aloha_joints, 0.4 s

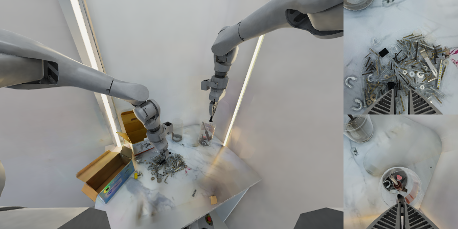R joints 63 -12 -151 -68 97 -61 42, 462 -233 269, 12 -7 -99, 70 -71 13, 4. L joints -43 39 128 -117 -133 42 33, 288 66 85, 15 -15 -98, -70 -72 0, 19. Base. Camera -119 24 603, 86 0 -50, 0 -100 0
[-0.753, 0.675, 2.226, -2.050, -2.327, 0.737, 0.570, 0.16, 1.096, -0.215, -2.635, -1.185, 1.695, -1.058, 0.737, 0.03, 0.000, 0.000, 0.000]

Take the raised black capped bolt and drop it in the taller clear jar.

[-0.733, 0.584, 2.234, -1.915, -2.375, 0.829, 0.542, 0.16, 1.105, -0.204, -2.643, -1.184, 1.709, -1.047, 0.739, 0.00, 0.000, 0.000, 0.000]
